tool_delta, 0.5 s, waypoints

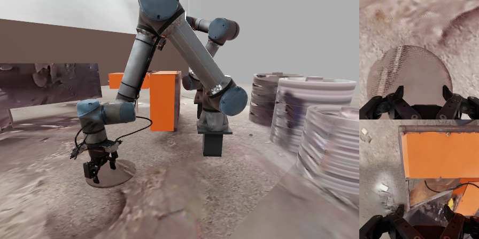R -168 -108 1566, -47 88 2, -5 -1 -100, 88. L -311 445 630, 3 100 8, -39 9 -92, 88. Camera 453, 0 30 95, 100 0 0

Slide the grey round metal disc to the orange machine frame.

L499516499499500500500
